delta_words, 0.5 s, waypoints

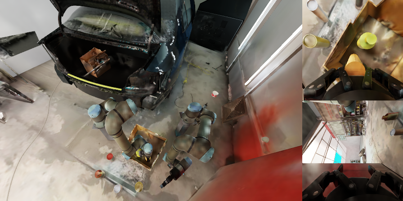R 122 1021 4, -81 -12 -57, -7 99 -11, 87. L 18 1260 259, 0 100 1, -8 0 100, 60. Camera 1508, 3 77 63, 100 -4 0

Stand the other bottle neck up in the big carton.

R right 0 open 1 L up 24 away 1 open 27
